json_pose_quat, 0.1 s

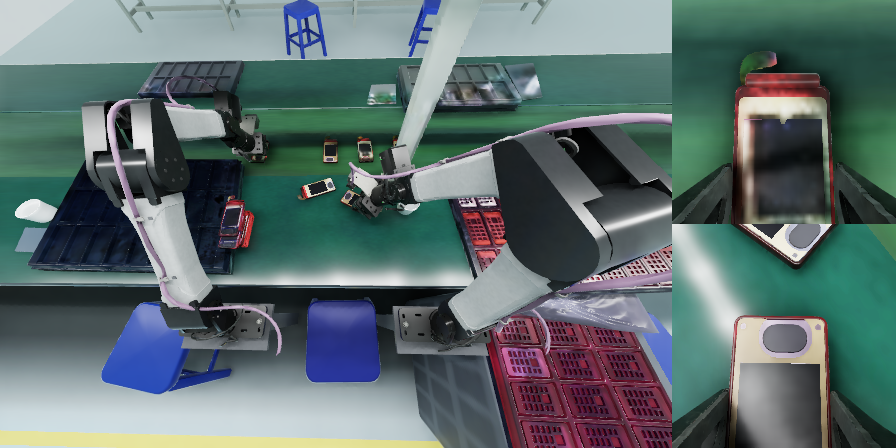R 345 -76 24, 30 52 -80, 85 -52 -1, 54. L 564 287 24, 53 -2 -85, 0 -100 2, 54. Camera 22 -20 558, 41 3 -91, 2 -100 -2
{"right": {"position": [0.345, -0.076, 0.024], "rotation": [0.161, -0.827, -0.463, -0.273], "gripper": 0.054}, "left": {"position": [0.564, 0.287, 0.024], "rotation": [0.010, 0.961, 0.001, 0.275], "gripper": 0.054}}

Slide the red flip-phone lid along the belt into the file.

{"right": {"position": [0.348, -0.066, 0.021], "rotation": [0.175, -0.816, -0.471, -0.286], "gripper": 0.038}, "left": {"position": [0.570, 0.287, 0.022], "rotation": [0.004, 0.958, 0.004, 0.287], "gripper": 0.038}}
